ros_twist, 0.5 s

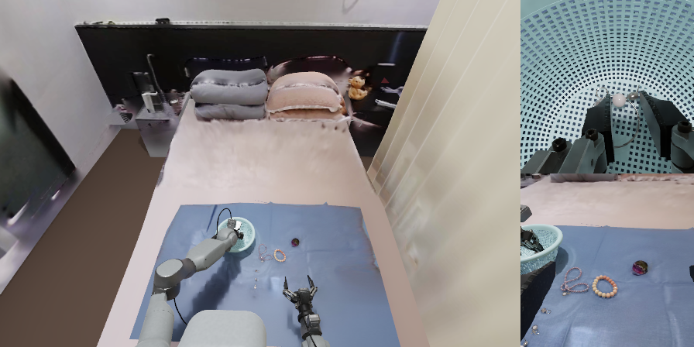R 427 -209 241, 96 14 -24, 14 -99 -2, 100. L 749 89 26, 54 -9 -84, -17 -99 0, 22. Camera -44 -68 1395, 68 3 -73, 4 -100 0

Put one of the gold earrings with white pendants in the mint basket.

right_twist: {linear: {x: 0.000, y: 0.000, z: 0.000}, angular: {x: 0.00, y: 0.00, z: 0.00}}
right_gripper: {position: 0.100}
left_twist: {linear: {x: -0.024, y: 0.003, z: 0.077}, angular: {x: 0.00, y: -0.02, z: 0.02}}
left_gripper: {position: 0.037}
